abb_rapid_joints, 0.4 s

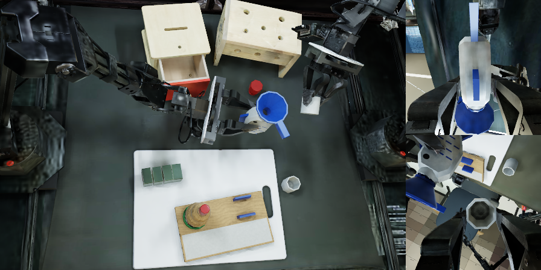R joints -37 -10 25 44 85 30, 39 -160 227, -62 32 -71, 8 -88 -47, 35. L joints 15 21 38 30 -63 166, 23 -53 166, -22 -97 0, 97 -22 0, 33. Camera -252 200 863, 32 -18 -93, -6 -98 17
T_ROB_R: MoveAbsJ [-37.3,-9.5,25.0,44.2,84.9,30.1], vmax, fine, tool0;
T_ROB_R: g_MoveTo 34.6;
T_ROB_L: MoveAbsJ [14.5,20.7,37.5,30.2,-63.4,165.7], vmax, fine, tool0;
T_ROB_L: g_MoveTo 32.8;

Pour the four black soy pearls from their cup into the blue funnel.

T_ROB_R: MoveAbsJ [-27.9,-14.4,32.5,28.4,67.8,31.7], vmax, fine, tool0;
T_ROB_R: g_MoveTo 23.3;
T_ROB_L: g_MoveTo 20.6;
